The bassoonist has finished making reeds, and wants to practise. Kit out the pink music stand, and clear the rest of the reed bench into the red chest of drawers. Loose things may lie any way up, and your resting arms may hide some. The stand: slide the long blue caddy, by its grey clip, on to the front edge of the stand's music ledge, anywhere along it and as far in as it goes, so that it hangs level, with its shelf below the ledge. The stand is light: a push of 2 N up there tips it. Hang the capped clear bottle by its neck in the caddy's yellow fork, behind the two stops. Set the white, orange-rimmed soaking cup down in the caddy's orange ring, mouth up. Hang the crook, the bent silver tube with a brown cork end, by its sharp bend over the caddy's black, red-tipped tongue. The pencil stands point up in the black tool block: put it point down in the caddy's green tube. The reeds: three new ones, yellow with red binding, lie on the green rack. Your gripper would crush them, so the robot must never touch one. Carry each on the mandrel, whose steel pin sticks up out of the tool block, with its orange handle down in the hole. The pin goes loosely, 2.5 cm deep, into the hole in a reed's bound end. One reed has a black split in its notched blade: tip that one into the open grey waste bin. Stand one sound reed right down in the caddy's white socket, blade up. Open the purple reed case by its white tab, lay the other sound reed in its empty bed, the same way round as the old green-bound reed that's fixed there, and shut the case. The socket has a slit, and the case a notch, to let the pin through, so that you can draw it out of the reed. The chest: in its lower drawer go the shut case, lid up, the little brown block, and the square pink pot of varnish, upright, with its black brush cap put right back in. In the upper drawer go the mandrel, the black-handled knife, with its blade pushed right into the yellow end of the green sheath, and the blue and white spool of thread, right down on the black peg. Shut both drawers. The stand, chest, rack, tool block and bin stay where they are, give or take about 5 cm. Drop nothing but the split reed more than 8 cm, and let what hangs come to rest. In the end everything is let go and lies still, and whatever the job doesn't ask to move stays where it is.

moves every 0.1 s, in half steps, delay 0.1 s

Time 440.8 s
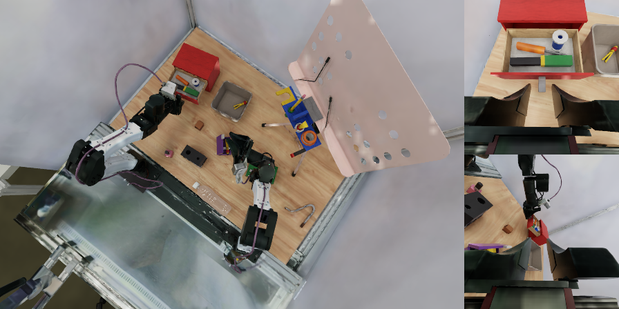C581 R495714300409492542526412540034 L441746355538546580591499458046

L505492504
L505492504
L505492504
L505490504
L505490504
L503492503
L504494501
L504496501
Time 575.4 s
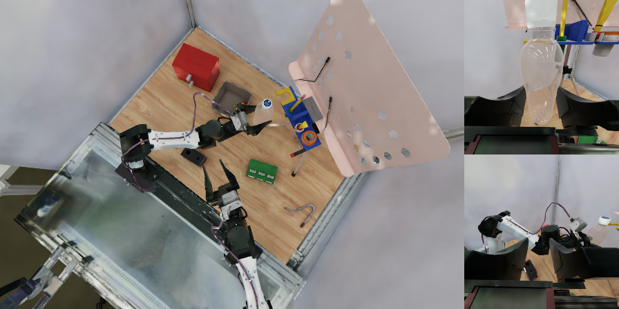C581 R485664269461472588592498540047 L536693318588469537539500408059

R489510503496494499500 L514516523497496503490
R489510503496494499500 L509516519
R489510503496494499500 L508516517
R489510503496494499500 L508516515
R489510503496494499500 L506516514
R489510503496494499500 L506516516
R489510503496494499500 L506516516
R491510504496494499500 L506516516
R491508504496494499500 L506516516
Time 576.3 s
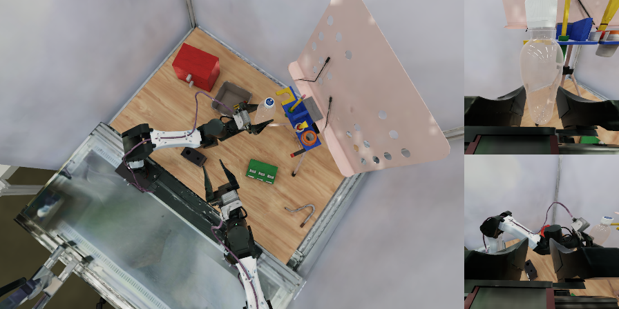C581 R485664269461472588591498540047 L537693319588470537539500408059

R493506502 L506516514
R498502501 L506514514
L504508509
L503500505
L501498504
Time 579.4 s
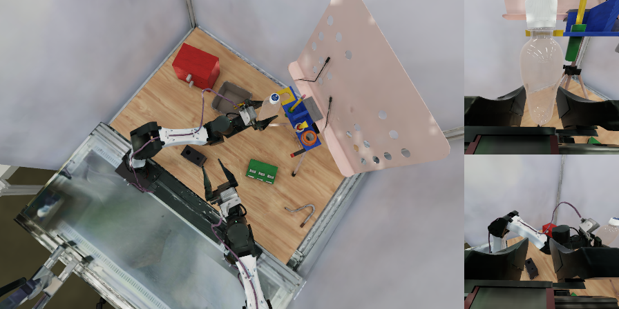C581 R484666270458474587590498543047 L542697324587471540542499409059

R499496498 L506500500
R499496498
R499496498
R501496498
R501496498
R501496498
R501496498
R501496498
R501496498
R501496498
R500496500
R500496500
R500496500
R501496498
R501496498
R501496498
R501496498
R500496500
R501496498
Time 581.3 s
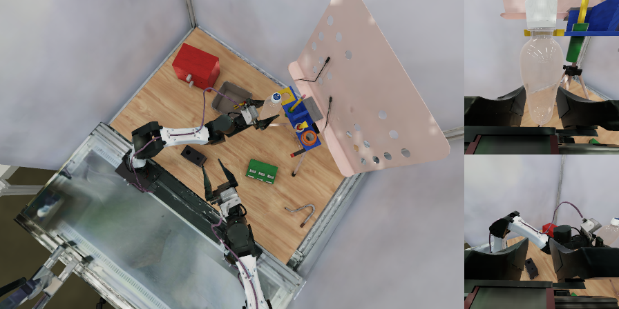C581 R484666269458474587590498543047 L543697324587471540542500409059

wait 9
L502500499
L505498497502500501490
L508498500
L510498501
L510496501
L510500501
L508506500
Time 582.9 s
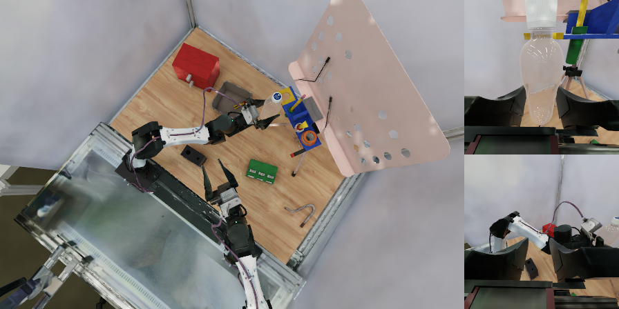C581 R484666269458474587590498543047 L543696324587471540542501409059

L508508500
L508508500
L508506500
L508506500
L506506500
L506504500
L506504500
L506504500
L506504500
L506504500
L506504500
L504504499
L502502499
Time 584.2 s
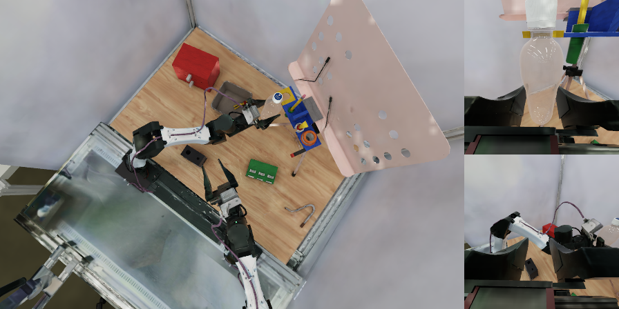C581 R484666269458474587590498543047 L544697325587471540542501409059

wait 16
L504496499
L506496500
L510496501
L511504505
L513510506
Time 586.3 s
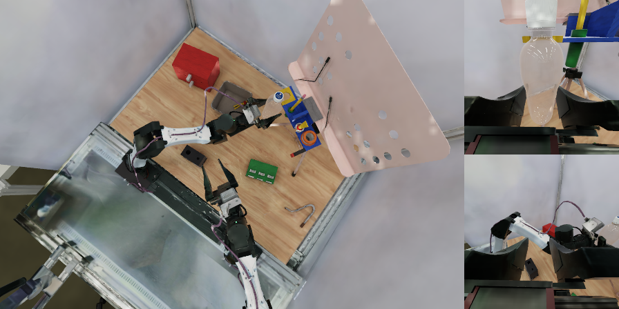C581 R484666269458474587590498543047 L545695325587470540542501409059

L512510508
L513508506
L513504506
L508504502
L503502503
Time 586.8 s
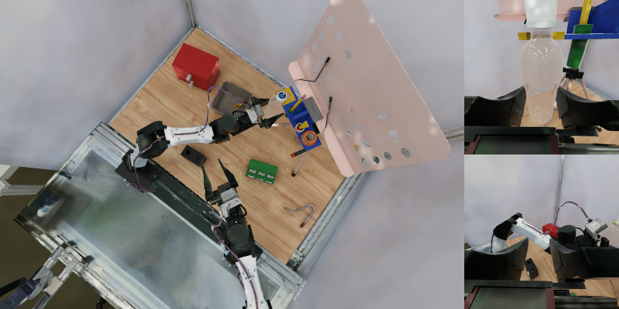C581 R484666269458474587590498543047 L548696325587471540542501409059

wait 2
L505502504
L510504507
L514502508
L516504511
L514504510
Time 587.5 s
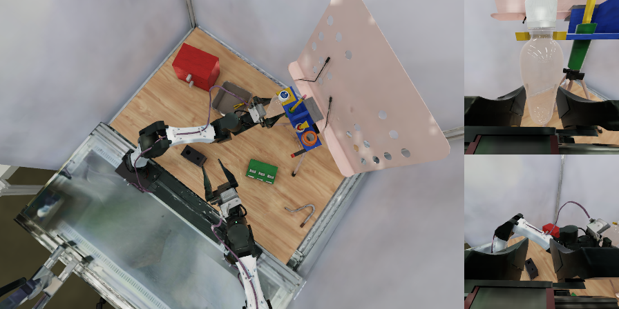C581 R484666269458474587590498543047 L549696326587471540542501409059

L512506510
L508508507
L507512506
L505514506
L505514506
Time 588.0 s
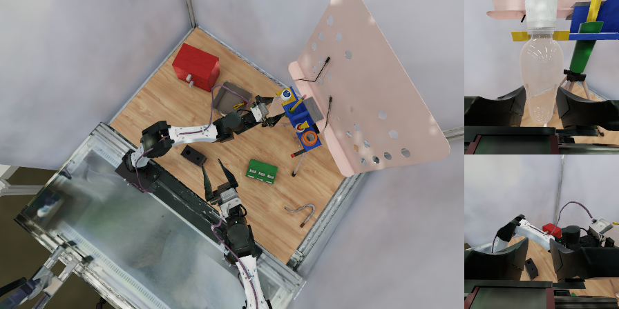C581 R484666269458474587590498543047 L551696327587470540542501409059

L503512505
L501508504
L501506504
L501506504
L498506506
L498506506
L498506506
L500506506
L498506506
L499506504
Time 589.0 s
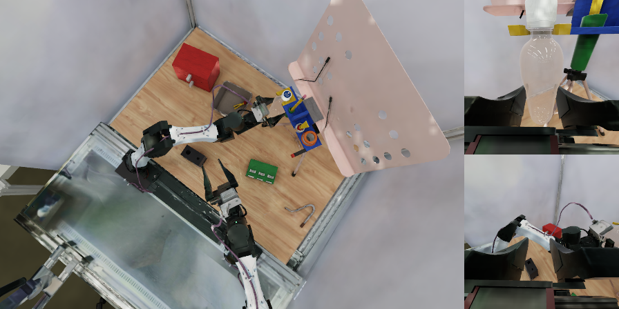C581 R484666269458474587590498543047 L552697327587471540542501409059

L499506504
L499506504
L499506504
L499506504
L499504504
L499504504
L499504504
L499504504
L499504502
L499504502
hold
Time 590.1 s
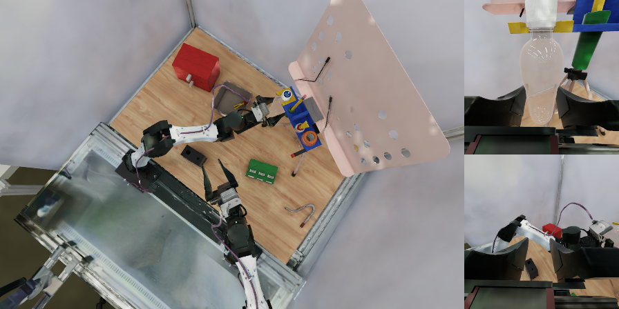C581 R484666269458474587590498543047 L552698327587471539542501409059

hold
hold
hold
L498500501499498502516
L498500501499498502516
L498500501500498500516
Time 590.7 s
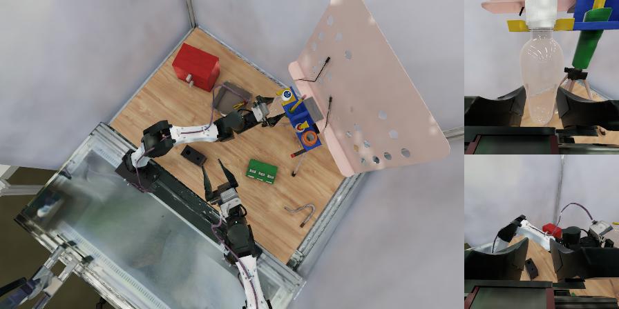C581 R484666269458474587590498543047 L552698327587471539542501409065

hold
hold
hold
hold
R519518493491508504484 L483506495
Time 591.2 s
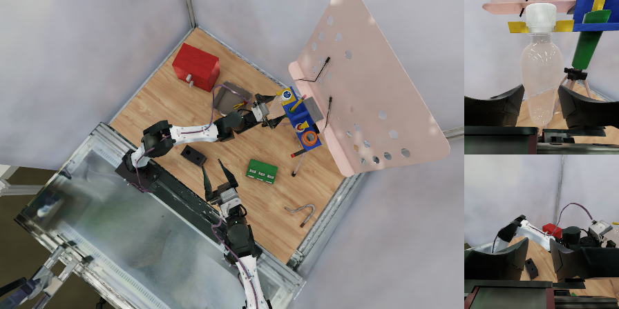C581 R484666269458474587590498543047 L552698327587471539542501409074

R540536485479514508484 L468512487
R559556478469520512488 L449518477
R571580477458524515500 L432502468
R557588490457522512500 L438460469503500490500
R556608495450522513500 L454426478505498483500
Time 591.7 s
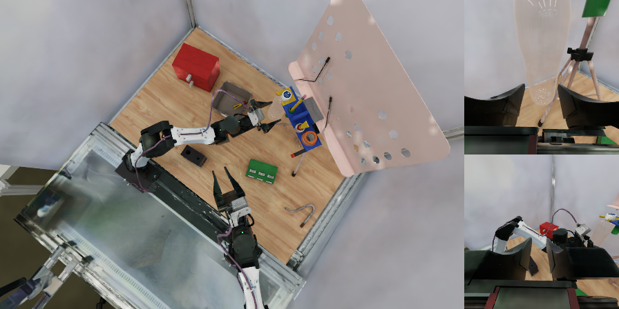C581 R492665264467475591593505536031 L546711326589480540542503409074

R557618496446522513500 L473420484505500483500
R553608497451520511500 L483440487503500488500
R557612492450520513500 L487460486502500492500
R555610483450518514500 L487466488
R546600484455516512500 L487466486
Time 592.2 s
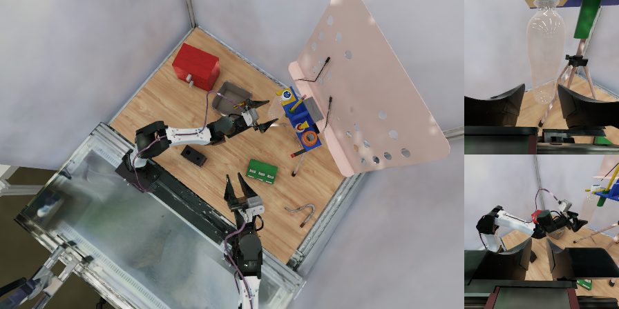C581 R504676262481492598596517520031 L543706325588474540542502409074

R545602480454514514500 L487466486
R544602477452512515500 L487468486
R537590480458510515500 L487468486
R543590475456514516500 L487468486
R538584469458512517500 L489468486
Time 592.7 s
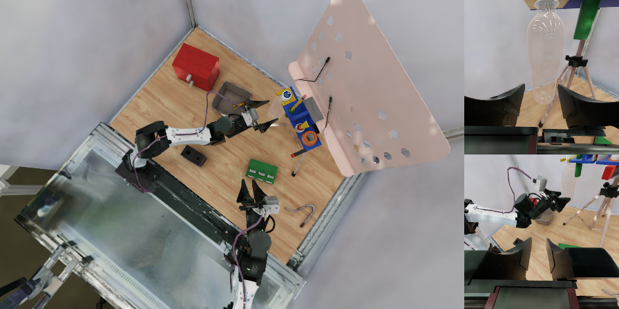C581 R516688258496511599597526501031 L543705325588474540542501409074

R531572472462508516500 L489468486
R542572471462512516500 L489468486
R539578472459510517500 L489468486
R532572476464508517500 L489468486
R537578473460510515500 L489468486
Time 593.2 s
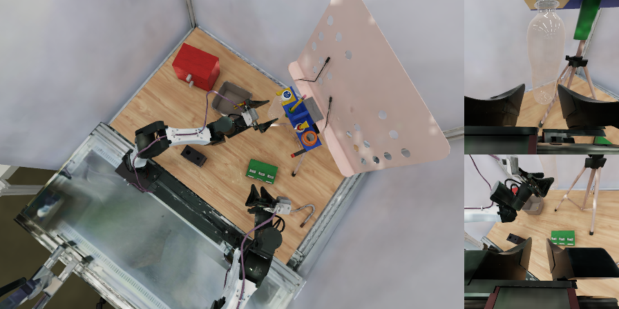C581 R527697253506529596593533484031 L543705325588474540542501409074

R538578469460508515500 L489472486
R533566472465506513500 L489472486
R541570468463510514500 L491474487
R537574467462508516500 L491472487
R530564469467506513500 L491472487
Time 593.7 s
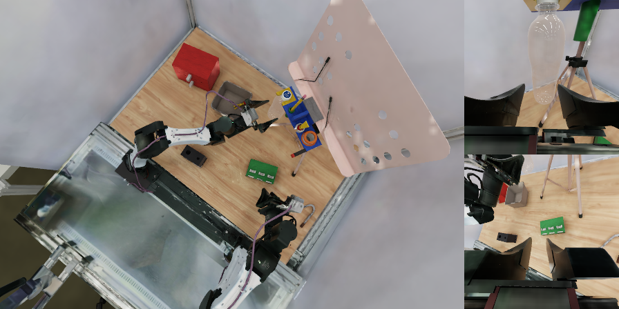C581 R537708249514547587587536466031 L543705325588474541542501409074

R537566465464510515500 L491472487
R537570465462510516500 L491472487
R532560468467508513500 L491472487
R539562466465510513500 L493474488
R543566460463512514500 L496484493
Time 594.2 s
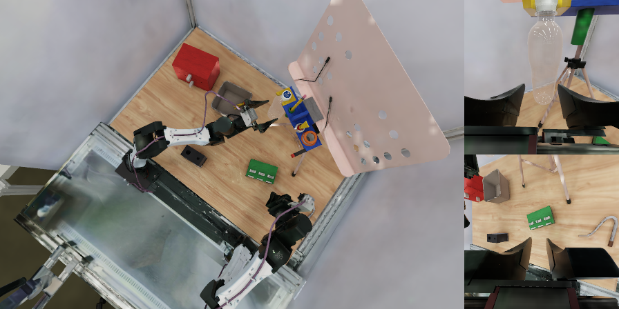C581 R547719244517564575579537451031 L542702324587472540542501409074

R538558463465512513500
R543566460463514514500 L501510502
R543568459461516513500 L501512502
R538558461466514511500 L501512502
R543562459461516513500 L501512502
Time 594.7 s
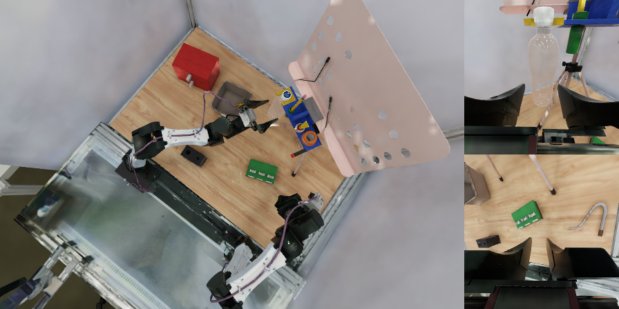C581 R557728240519577561571533437031 L542700323587471540542501409074

R545564455460516515500 L501510502
R539556459465514513500 L501510502
R541564454462516516500 L502508501
R541564452460516515500 L501508502
R536554456463514514500 L502508501
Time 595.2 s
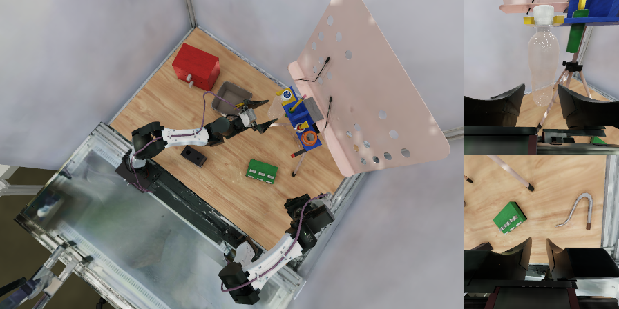C581 R568739235519588544559525423031 L542700323587471540542501409074

R539560453460516515500 L502508501
R538562449458516517500 L502508501
R530552455464514517500 L502508501
R531554453463516518500 L502508501
R522550452464516517500 L502508501
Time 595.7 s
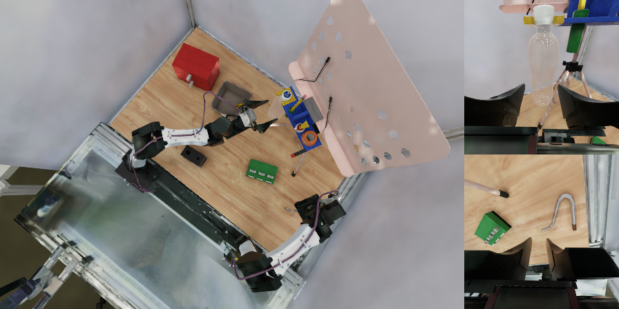C581 R578748230517595527551515415031 L542700324587471540542501409074

R522544454466516517500 L502508501
R512540460468514516500 L502506501
R498538464475510515500 L502506501
R488536469480508513500 L502506501
R485534473484506512500 L502506501
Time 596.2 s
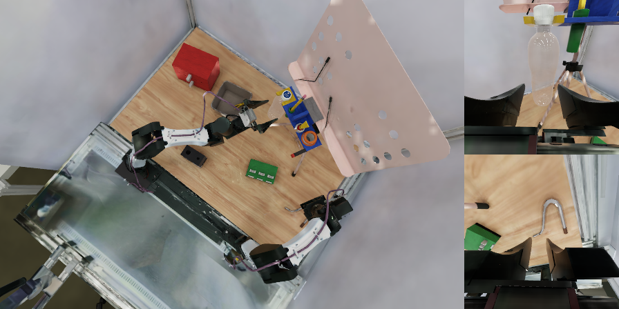C581 R585754227515598514545506411031 L542700324587471540542501409074

R485534475486506511500 L502506501
R486536477486504511500 L502506501
R484540477486504511500 L502506501
R482542476486504513500 L501506502
R480544475486504513500 L502506501
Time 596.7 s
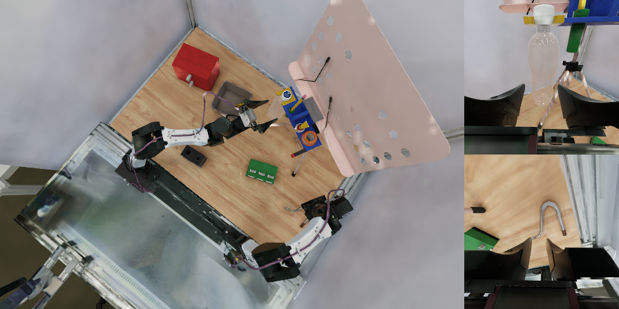C581 R587756227516598513543505410031 L542700324587471540542501409074

R476540474486502513500 L502506501
R472534473486502513500 L502506501
R471532473485502514500 L502506501
R469530472485502514500 L502506501
R468530474487502515500 L502506501
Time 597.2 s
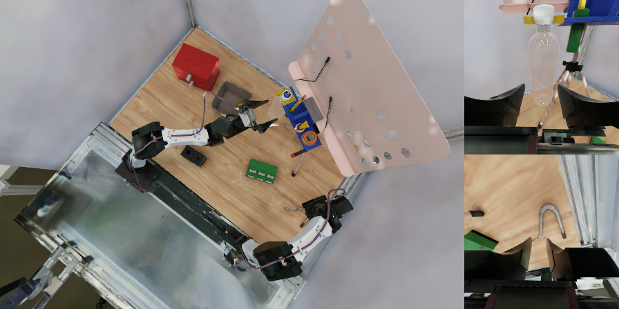C581 R588758227516598512543504410031 L542700324587471540542501409074

R468528474487502515500 L502506501
R468528474487502515500 L502506501
R468528474487502515500 L502506501
R468528474487502515500 L502506501
R468528474487502515500 L502506501
R470526475488502513500 L502506501
R475518480488502511500 L502506501
R483508487492502506500 L502504501
R490502491
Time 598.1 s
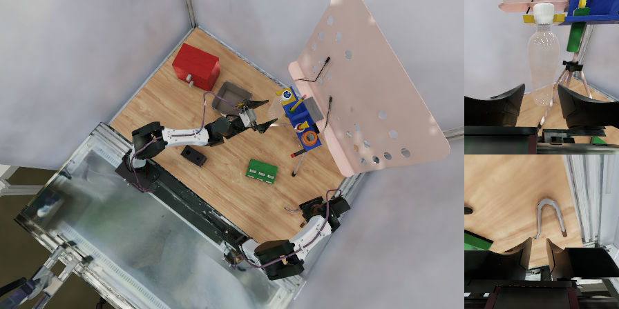C581 R585761224512599508542502409031 L542701324587471540542501409074

R492500493
R491500495
R491500495
R491500495
R491500495
R491500495
R491500495
R492500498
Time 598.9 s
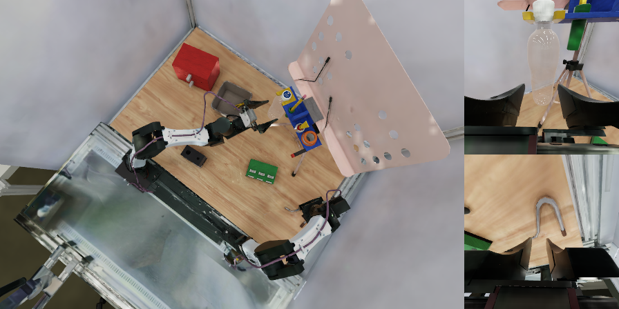C581 R585761224511599507541501409031 L542701324587472540542501409074

R494500498
hold
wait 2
R498518501
R499532504
R503540505
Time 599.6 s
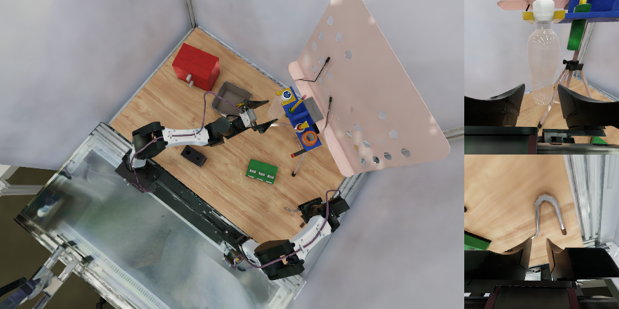C581 R583762223510599506541501409031 L542701324587472540542501409074

R512532510
R518526511504498495500
R519522514504498493500
R517522513504498493500
R514524510504498495500
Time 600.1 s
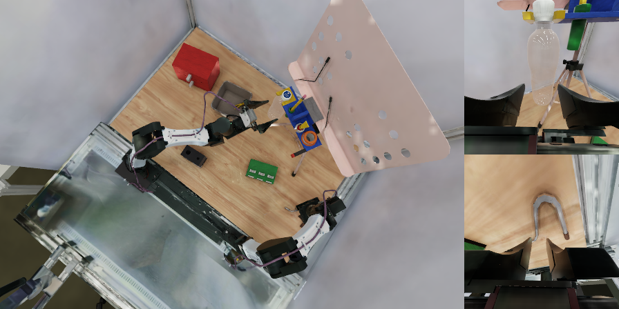C581 R582768222508600505541501409031 L542701324587472540542501409074

R514520510504498495500
R514520510504498495500
R515520513504498495500
R514516510504498495500
R514510510504498495500
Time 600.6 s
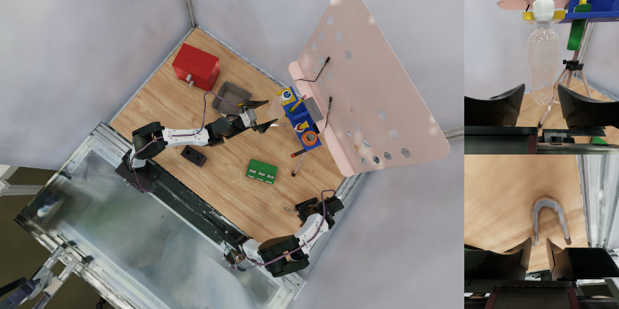C581 R583771223508600505541501409031 L542701324587472540542501409074

R512506510504498495500
R512502510504498495500
R512502510504498495500
R510502509
R510502509
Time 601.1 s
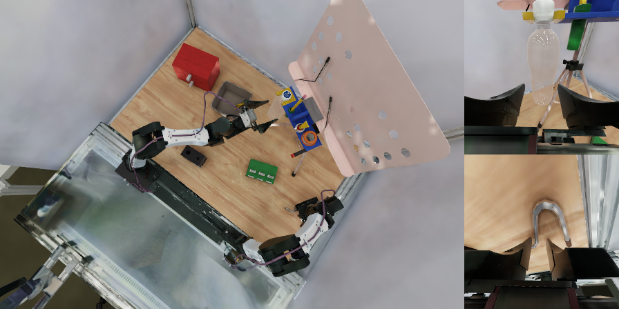C581 R583772223509599505541501409031 L542701324587472540542501409074

R508502509
R508502509
R508502509
R508502509
R508502509
R508502509
R508502509
R508502509
R508502507
R508502509
R508502509
R508502509
R508502507
R508502509
R508502509
R508502509
R508502507
R508502509
R508502509
R508502509
R508502509
R508502509
R508502507
R508502509
R508502509
R508502509
R508502507
R508502507
R508502509503498497469
R508502509503498497469
R506502508503498497480
R502502509504500499494
R501502511504498501494
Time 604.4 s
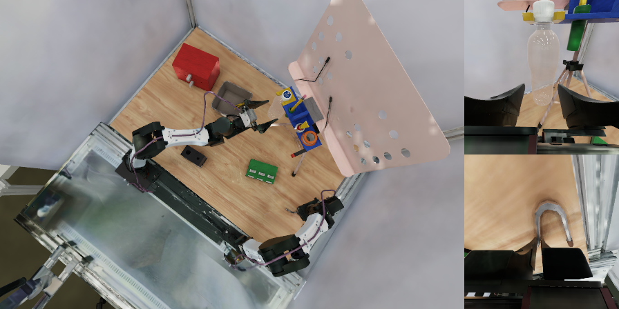C581 R584772222511599504541499409008 L542701324587472540542501409074

R501502511504498501494
R501502511
R501502511
R501502511
R501502511
R502502509
R502502509
R502502509
R502502509
R502480509 L474508488
R502456509 L447518476
R502450509 L441520472
R493426517508500494494 L422504469498498499500
R484406525512502487494 L413468470498496493500
R477396529515504484494 L404460472498496493500
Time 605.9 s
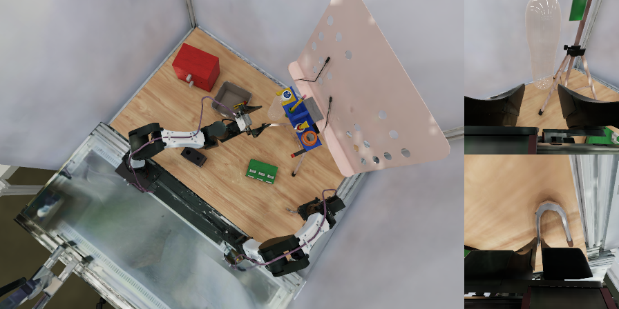C581 R584770223511599505541500409008 L535711321589479541542502409074

R471392535519506478494 L399456483493492496500
R465402535521508477494 L398464493489490503500
R456416537521508477494 L394480498484488512500
R462442524515508484494 L418494501486490513500
R468444524516510482494 L417510505482488518500
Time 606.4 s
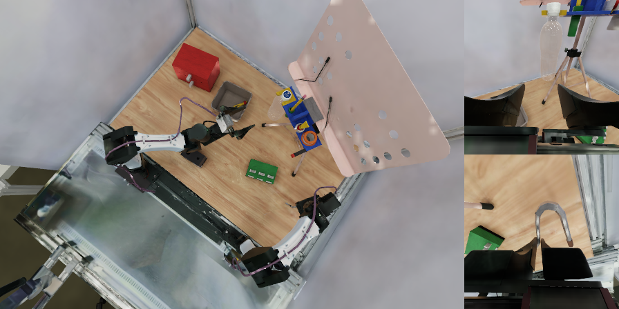C581 R579754231524596516541505409008 L518702318587480545546500411074

R476442526517512478494 L415528506481488523500
R470436531519512472494 L400540508477486529500
R481440523516510475494 L416530511481488522500
R484434525517512472494 L413524514481486522500
R487436523519516472494 L408536515480486525500
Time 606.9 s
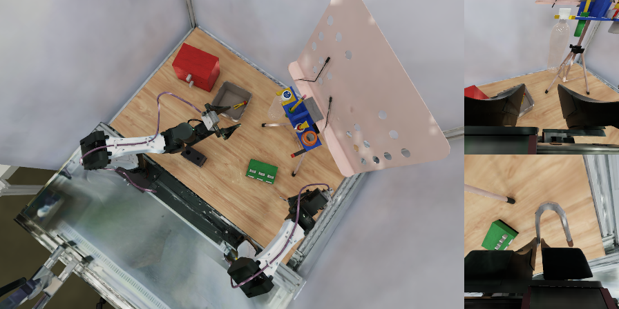C581 R572746238534591524540509409008 L505699318586490550550496413074

R477432529520516468494 L396546513476484531500
R485440523516514473494 L411540511480486525500
R489436522519514472494 L411540511480486525500
R491436522519516470494 L409548511479486529500
R483430528520516466494 L397548511476484533500
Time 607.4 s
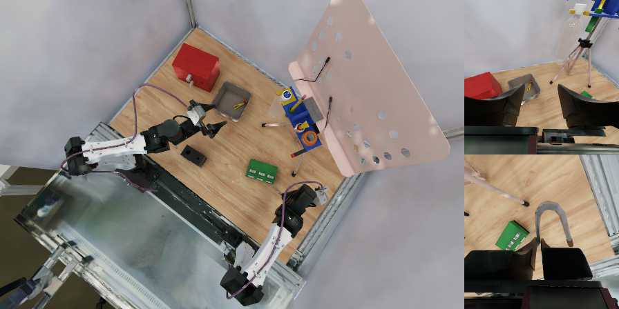C581 R567738244546583531539512409008 L491698319583504556556494417074

R490436520519516472494 L414536508481488523500
R492432519521518471494 L412526508481488522500
R495430517521520471494 L412520508481488523500
R486422525525518466494 L400516506478486525500
R492428521521516471494 L420506502482490518500
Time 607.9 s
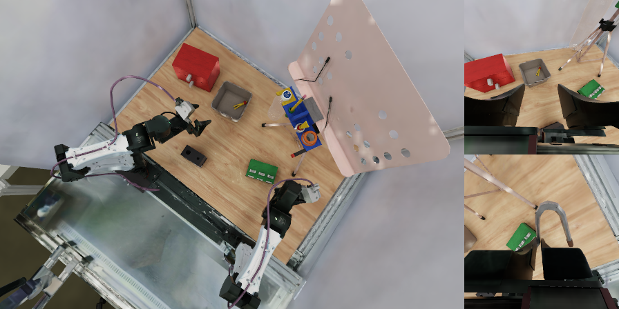C581 R559730251557573537540515409008 L473702322575523562564495424074

R499422518524520469494 L419508499482492518500
R499420518526522468494 L415518498479492521500
R490408528529520465494 L402520500478490525500
R498412522528518469494 L422514496482492518500
R502402521530520467494 L421512492480494517500
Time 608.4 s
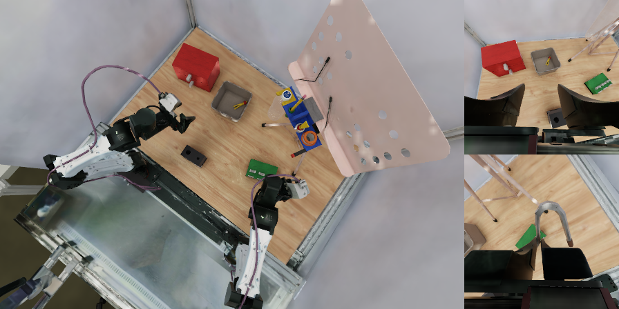C581 R554725256566563541540516410008 L459701324568534565570495429074

R502394521533522466494 L417516490480494519500
R491384531536522463494 L404514495477492522500
R498398522532520470494 L423510492482494518500
R502402521531522472494 L425512486482498520500
R501408519529524471494 L421516485481500522500
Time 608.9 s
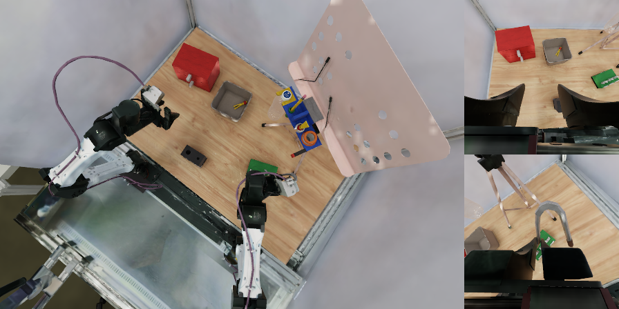C581 R549714262575548545540521411008 L444700326559546566576494436074

R490402526530522467494 L405516491480496525500
R494410521527518472494 L424512488484498520500
R494402519530520469494 L430514484481502522500
R491394522535522466494 L428516481479504521500
R485394523535522466494 L427514487481502522500
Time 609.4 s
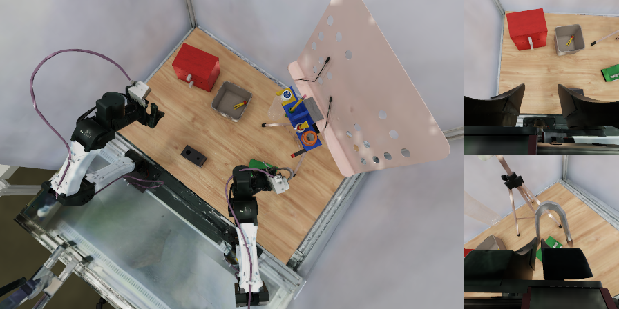C581 R544706269583532546540525412008 L429699326549557566581497442074

R479388527533522464494 L452514486485504514500
R483386524533522464494 L485520481488512511500
R486386521530522467494 L501520482490514505500
R493396517529522471494 L502514486494510505500
R503418511522522475494 L503510490495508503500
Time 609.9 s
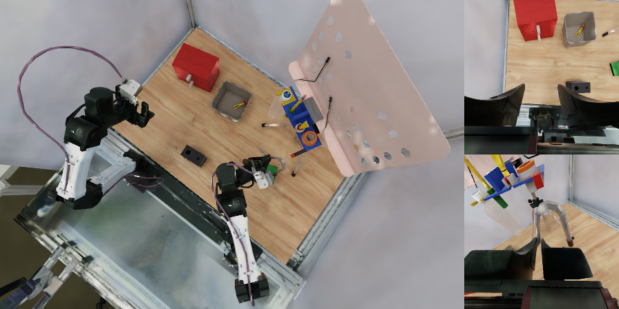C581 R537690278588505547543533416008 L421700325545564563582499443074

R506436508516518480494 L502508492498506501500
R506446502513514485494 L502506494
R512452495511508491494 L502506494
R517462491507506496494 L502506494
R523472492 L502506494
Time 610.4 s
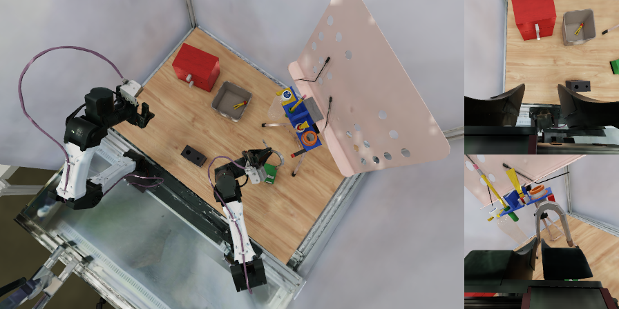C581 R537685282591494540540535415008 L421700325545564562582499442074

R526480497 L502506494
R527480500 L501506496
R528480504 L501506496
R524478505 L502506494
R515474506 L501506496
